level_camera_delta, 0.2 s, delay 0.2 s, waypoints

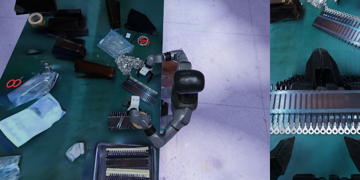R 53 1174 451, -34 74 -58, -84 4 54, 81. L -36 1045 254, -21 69 69, 95 30 -1, 0. Camera 1208, -1 95 30, 100 1 0

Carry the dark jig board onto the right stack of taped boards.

R498499500500499501501 L502560550469527507500
